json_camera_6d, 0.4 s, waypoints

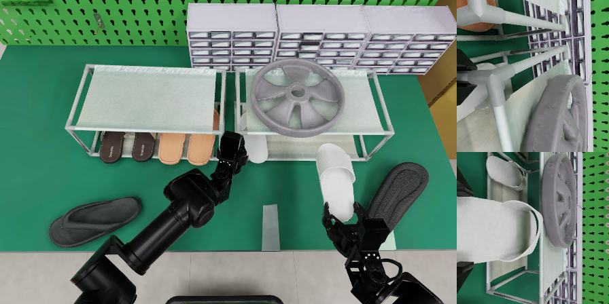R 302 144 803, 1 -67 74, 100 0 -1, 73. L 32 -38 954, 25 -61 75, 96 25 -12, 12. Camera 969, 1 -46 -89
{"right": {"position": [0.302, 0.144, 0.803], "rotation": [-0.006, -0.744, -0.669, 1.000, -0.001, -0.009], "gripper": 0.073}, "left": {"position": [0.032, -0.038, 0.954], "rotation": [0.115, -0.748, -0.654, 0.961, 0.251, -0.118], "gripper": 0.012}}

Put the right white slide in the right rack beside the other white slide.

{"right": {"position": [0.202, 0.186, 0.887], "rotation": [0.000, -0.797, -0.604, 1.000, -0.010, 0.012], "gripper": 0.031}, "left": {"position": [0.032, -0.038, 0.954], "rotation": [0.116, -0.749, -0.652, 0.961, 0.251, -0.118], "gripper": 0.000}}
